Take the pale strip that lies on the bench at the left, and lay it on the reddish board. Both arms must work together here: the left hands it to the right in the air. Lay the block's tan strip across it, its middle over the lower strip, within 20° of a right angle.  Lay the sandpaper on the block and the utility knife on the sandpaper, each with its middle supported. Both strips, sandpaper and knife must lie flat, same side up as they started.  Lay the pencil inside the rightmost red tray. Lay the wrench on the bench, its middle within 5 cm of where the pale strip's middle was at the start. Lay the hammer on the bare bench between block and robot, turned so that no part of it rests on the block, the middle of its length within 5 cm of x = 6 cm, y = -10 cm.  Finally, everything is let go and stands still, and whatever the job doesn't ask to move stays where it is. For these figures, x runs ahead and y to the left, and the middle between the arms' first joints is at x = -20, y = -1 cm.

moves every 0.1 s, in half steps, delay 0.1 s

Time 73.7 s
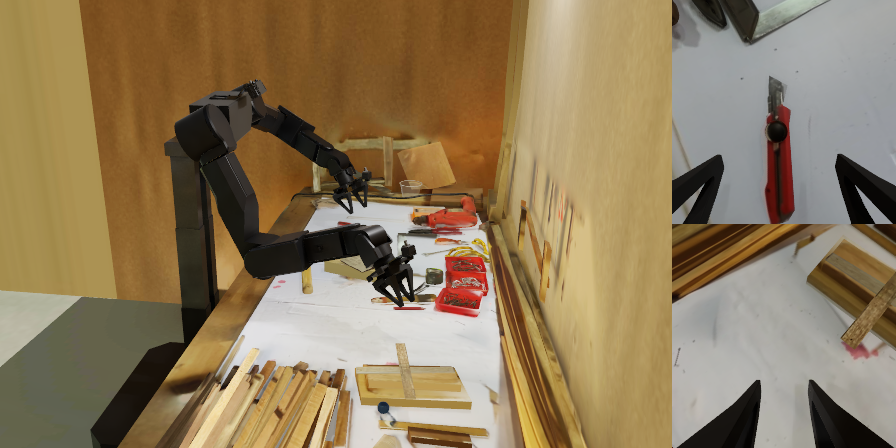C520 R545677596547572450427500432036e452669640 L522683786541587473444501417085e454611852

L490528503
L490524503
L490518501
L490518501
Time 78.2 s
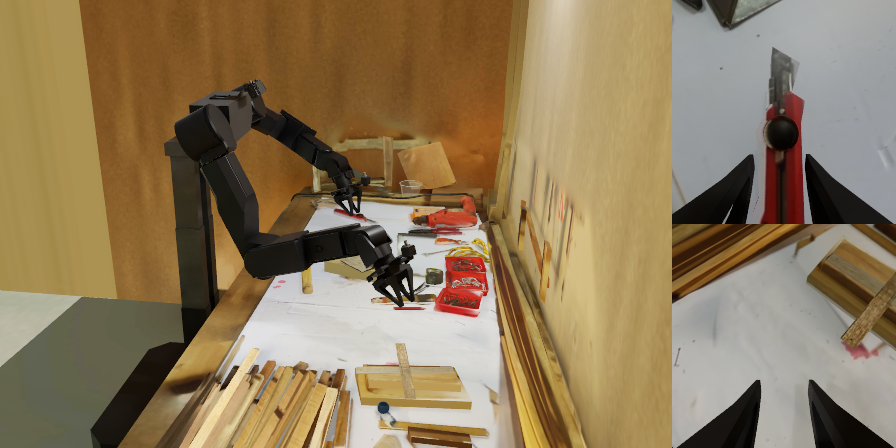C520 R545677596547572450427500431036e452669640 L519682775535590475442500418038e459618847

L512458402493512493490
L511466406495512492490
L509472407495514494467e542552456
L507478407496514496488e541552452
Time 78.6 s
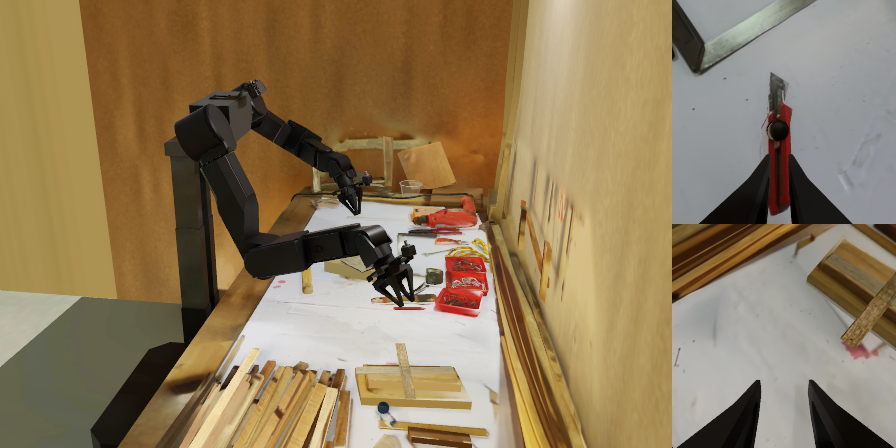C520 R545677596547572450427500431036e452669640 L519680760534590473437500423000e466626841

L509480407493512495500
L500500500500500500500
L500500500500500500500
L501502512
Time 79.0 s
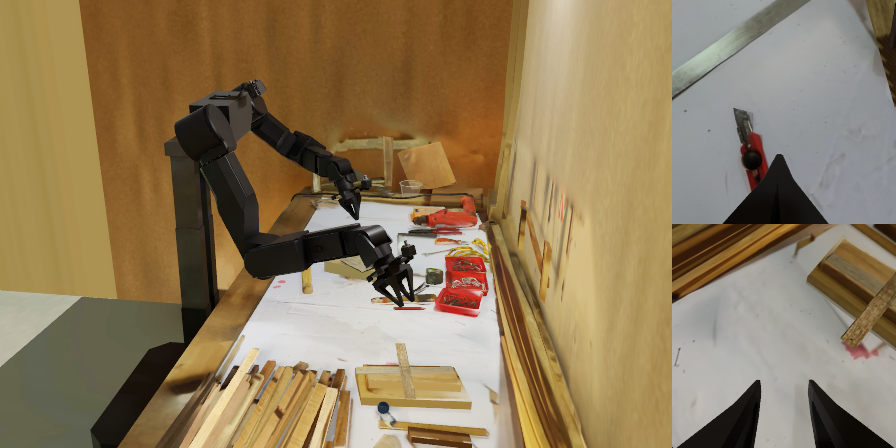C520 R545677596547572450427500431036e452669640 L519680755533590472435500424000e469632836

L505494485
L503492486
L506492495
L506492495
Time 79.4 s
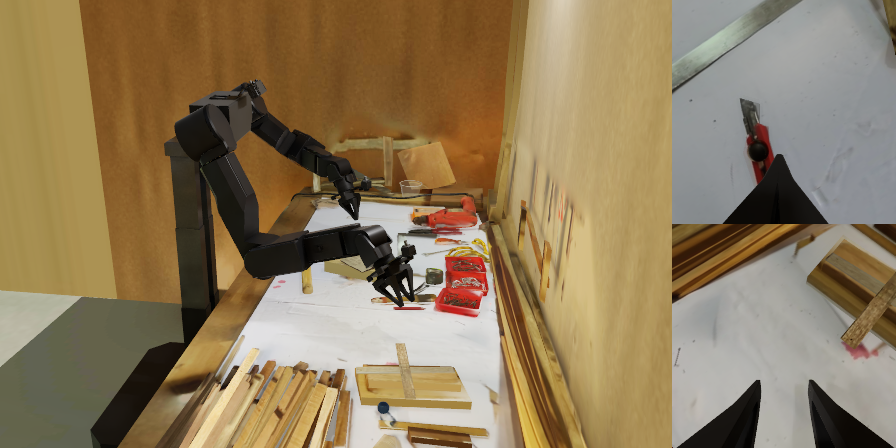C520 R545677596547572450427500431036e452669640 L519680754533590471435500424000e468631837

L501502508498492496540
L496514519498486496540
L488518521500488500540
L488514519498482498531
L496504521497474494518
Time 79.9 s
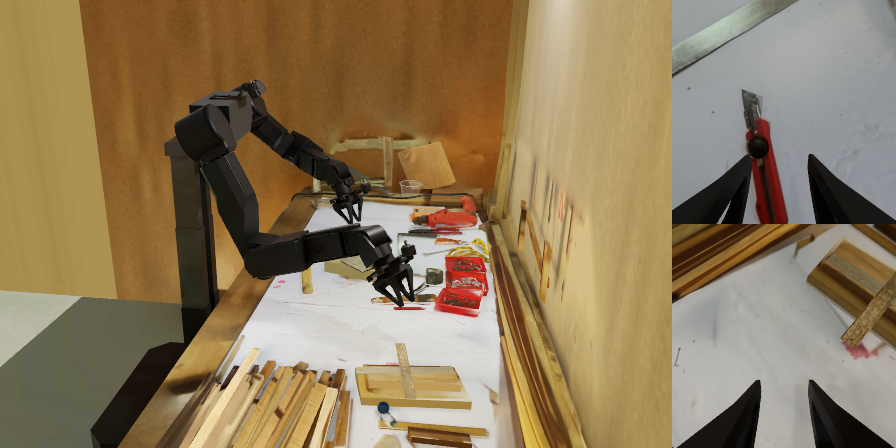C520 R545677596547572450427500431036e452669640 L519684757538589474444499417053e466633837

L489506513498480496507
L495500507498492496500
L499498508
L499500510
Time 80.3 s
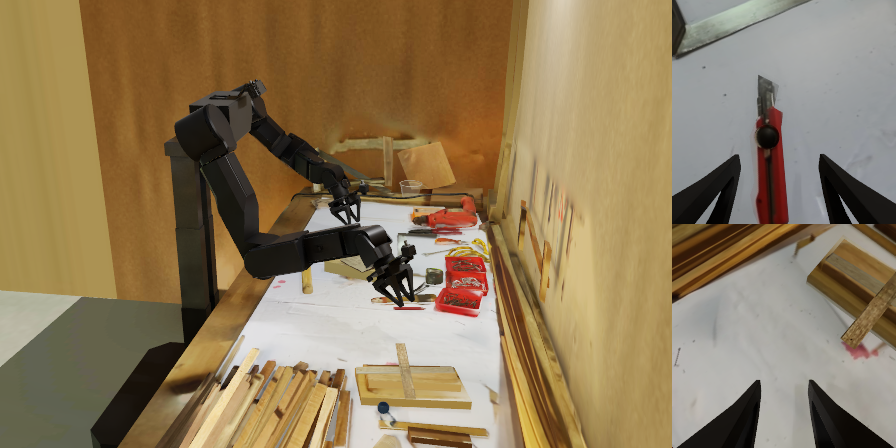C520 R545677596547572450427500431036e452669640 L517686759541588477452500412060e463635838

L497504512
L498504516
L500500516
L501496512
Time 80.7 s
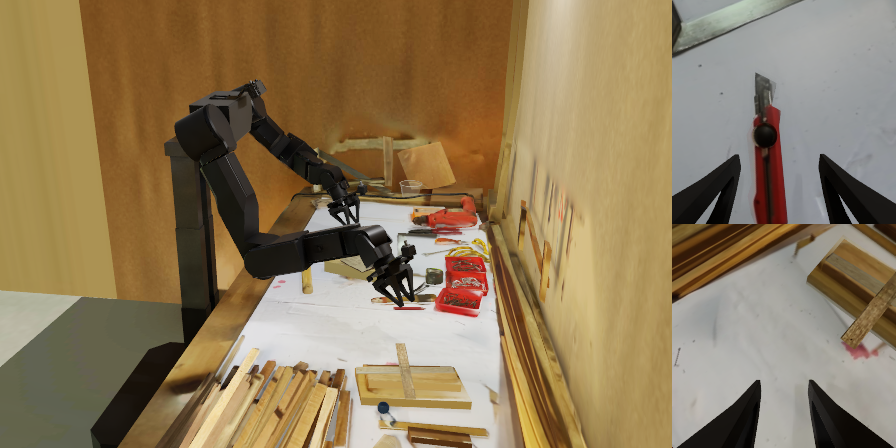C520 R545677596547572450427500431036e452669640 L516687760541588476451499413060e462635838

L503496510
L503496510
L503496510
L501498508
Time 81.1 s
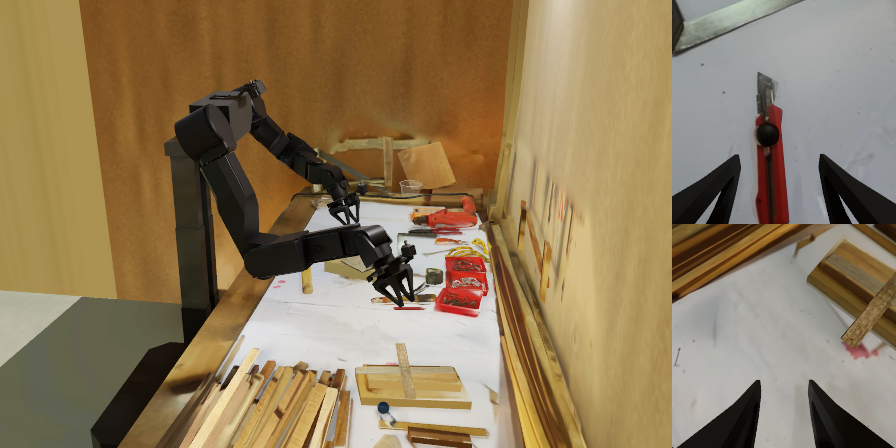C520 R545677596547572450427500431036e452669640 L517687761541588477452500412060e462635839

hold
hold
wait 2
L502518504500498500500
L503532506500496500500
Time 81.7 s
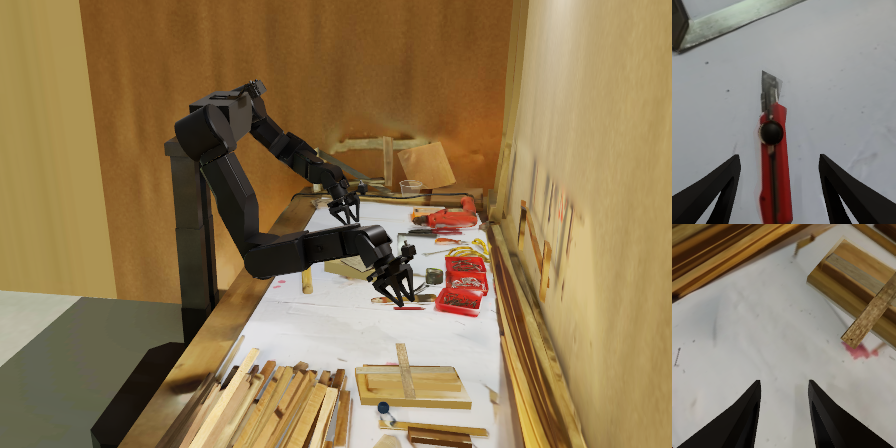C520 R545677596547572450427500431036e452669640 L517687761542587476452499412060e461634839

L499542508500494502500
L498538504
L498524500
L500520496
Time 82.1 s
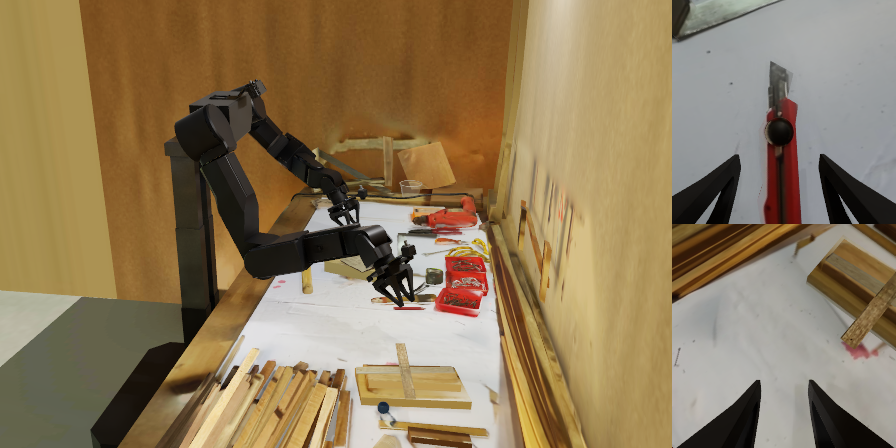C520 R545677596547572450427500431036e452669640 L517693764543588478455500411060e460635839

L499520494
L497524494
L495520492
L497520488
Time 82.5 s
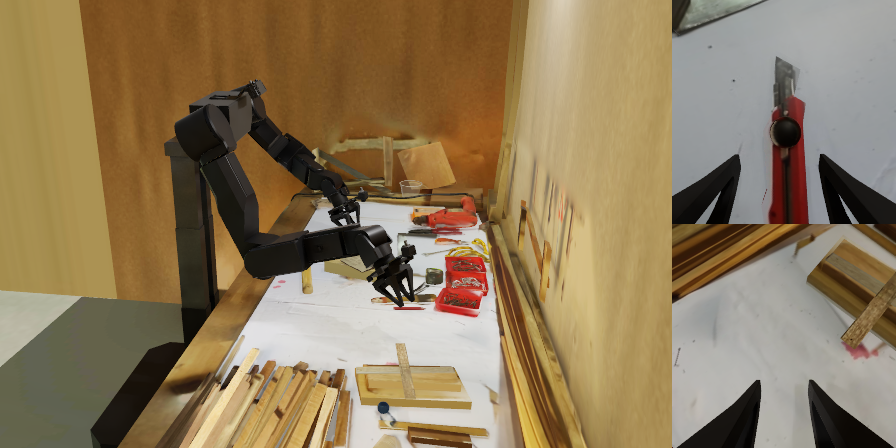C520 R545677596547572450427500431036e452669640 L517695765544587479455501411060e459636839

L497522488
L497522488
L495516490
L495512488
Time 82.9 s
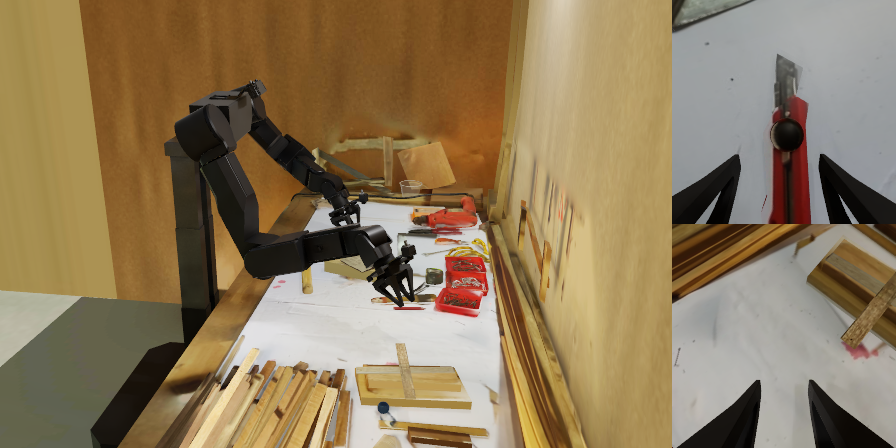C520 R545677596547572450427500431036e452669640 L518696765544587479455501411060e459637839

L495510488
L495510488
L497508488
L497508488
L497508490
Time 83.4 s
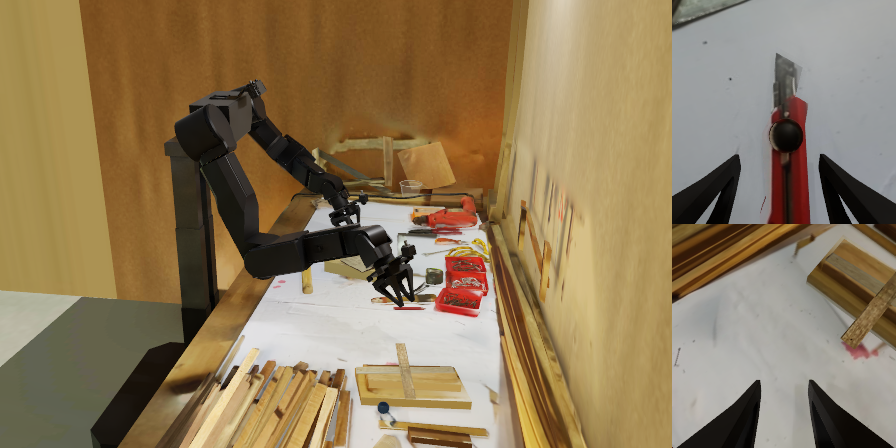C520 R545677597547572450427500431036e452669640 L518697764543587478455500411060e459637838

L497506494
L498502498
hold
hold
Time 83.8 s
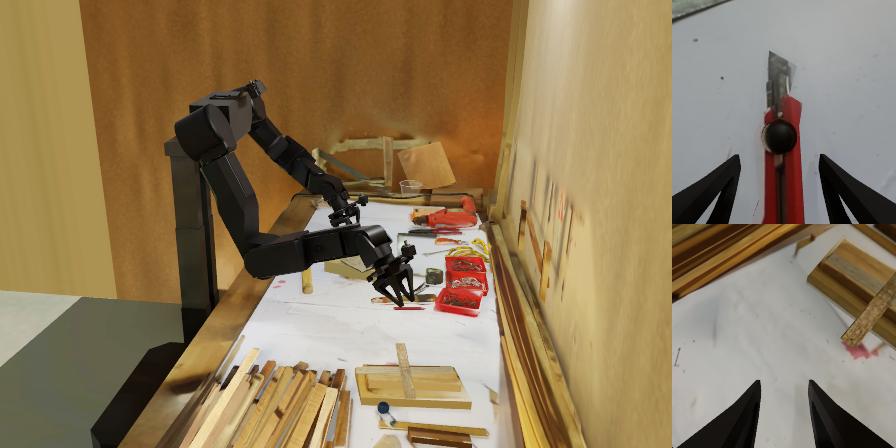C520 R545677597547572450427500431036e452669640 L517698763543588478455500411060e459638838

hold
L500500500500500500460
L500500500500498500460
L500500500500498500460
L500498498500500500463
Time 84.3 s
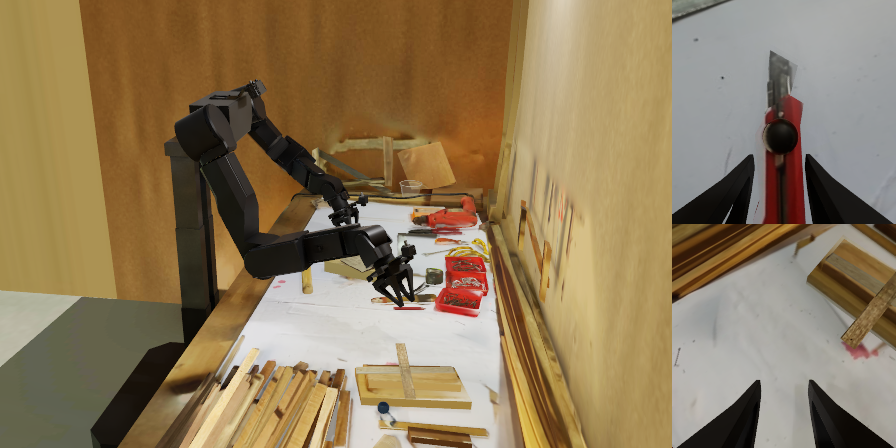C520 R545677597547572450427500431036e452669640 L517698763543588478455500411038e459638838

L500500498500500500463
L500500498500500500463
L500482498
L500464498
L503438490500504498490
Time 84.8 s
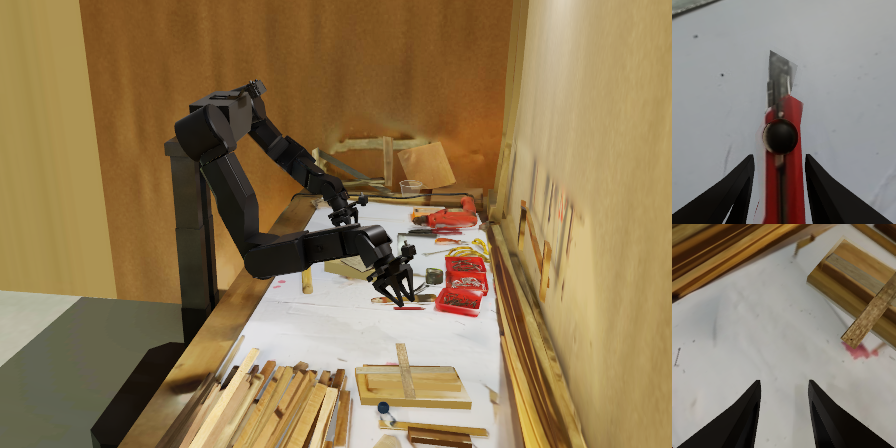C520 R545677597547572450427500431036e452669640 L515697763539590479455499411038e460637838

L510416483497506494490
L523406466497508490490
L520414458499510492490
L520430440497514490490
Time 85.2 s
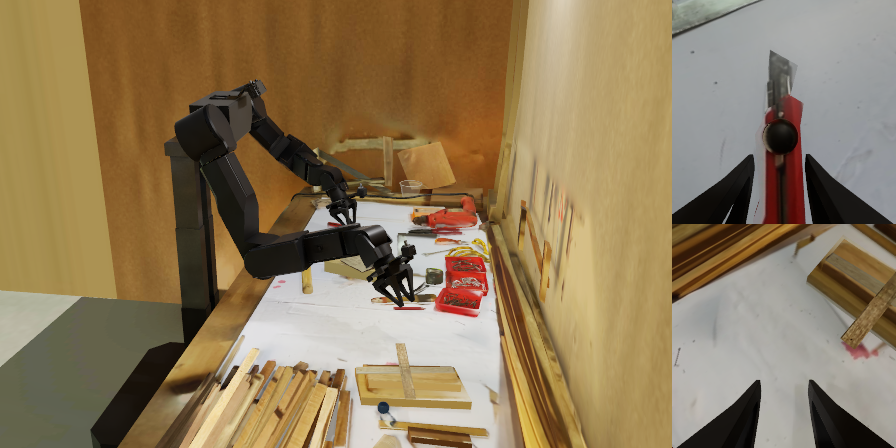C520 R545677597547572450427500431036e452669640 L516685759538590479452500412038e464637836

L514444422495516492490
L510460417495516494490
L516464418497516492490
L516472420497518494490
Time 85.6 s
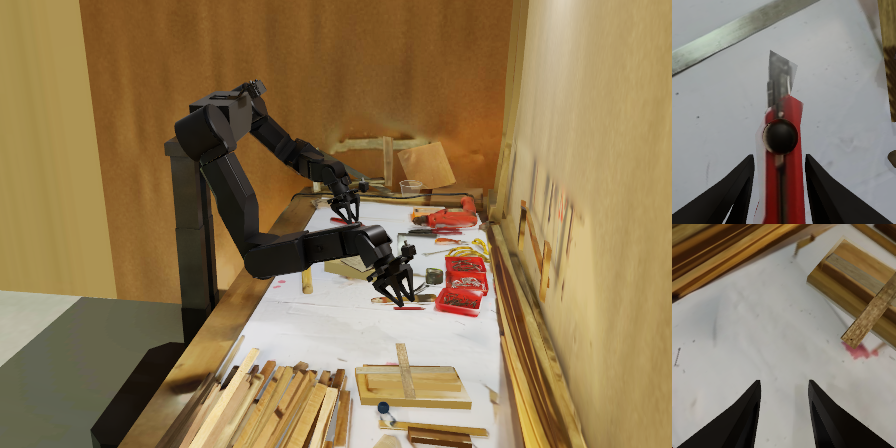C520 R545677597547572450427500431036e452669640 L516680744537589474443499418038e472639828

L518478422497516494490
L521486430500514496490
L519488430502514496490
L521488428502514496490
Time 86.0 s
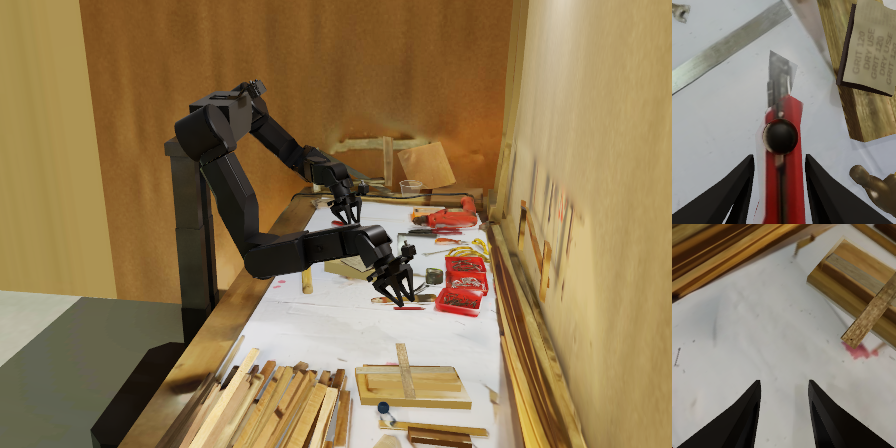C520 R545677597547572450427500431036e452669640 L516678729534589468434499425038e481643817

L521488426500514496490
L523488427500514496490
L521490430500514496490
L521490430500512496490
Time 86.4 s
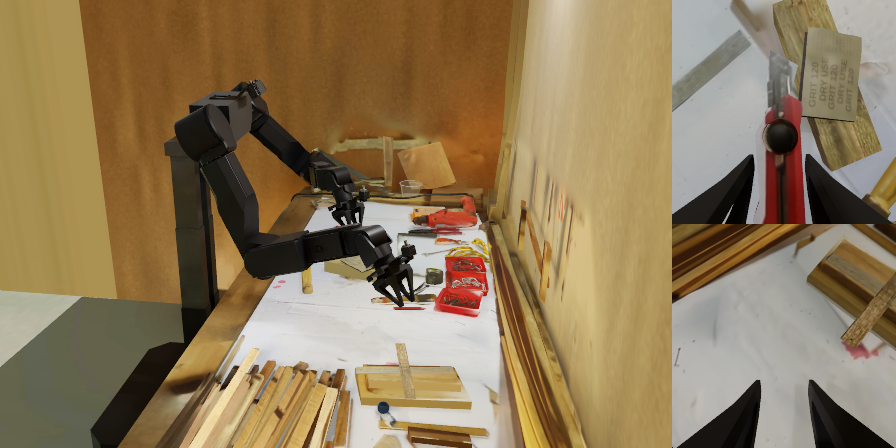C520 R545677597547572450427500431036e452669640 L518678712530588464425499434038e489644804

L521492430500510496490e548482439
L521496428502510496490e546478437
L523496433502510496490
L520496456
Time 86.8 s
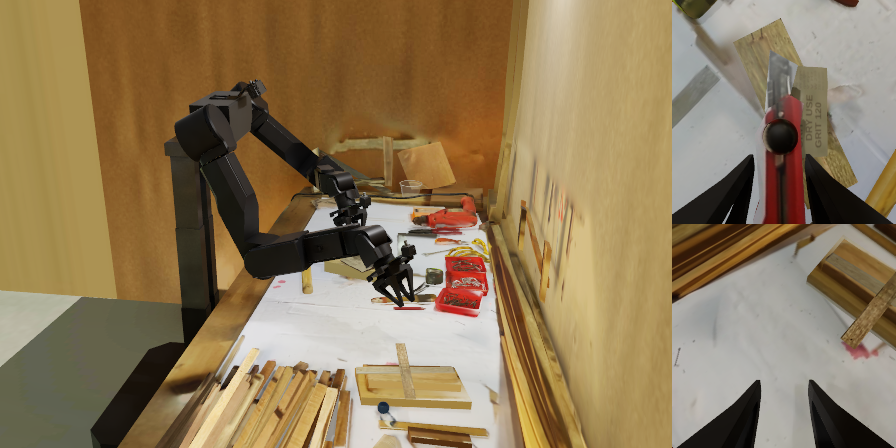C520 R545677597547572450427500431036e452669640 L518678699528588462420500440038e494644795

L517504466
L519506470502500498490
L516504462e520486464
L517498470
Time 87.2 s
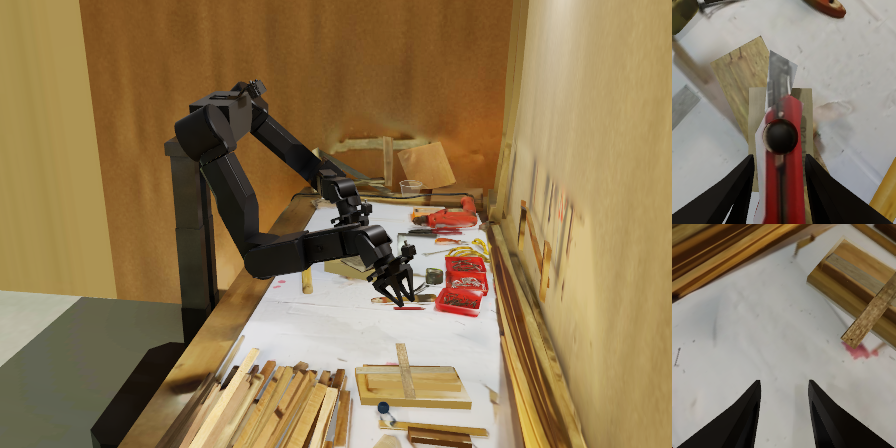C520 R545677597547572450427500431036e452669640 L518681692527588462419499441038e496645788

L519502486
L519506494
L514508497
L510508495
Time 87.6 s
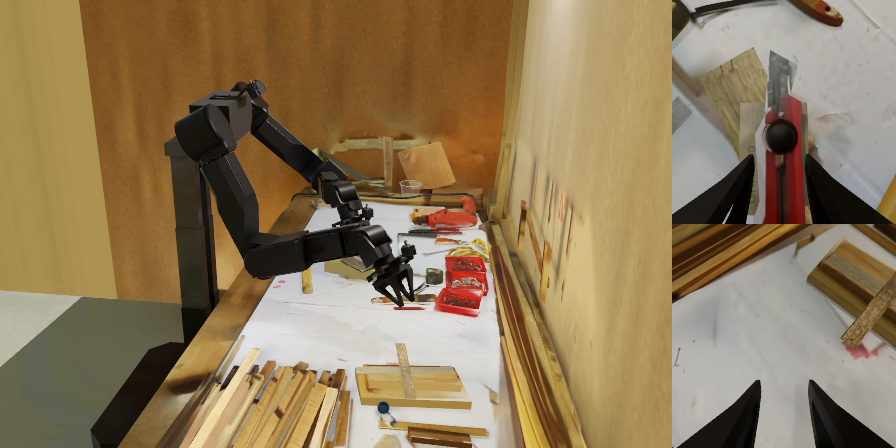C520 R545677597547572450427500431036e452669640 L520683690528588462420500441038e497644784

L507510493
L508512495
L506514499
L504510502
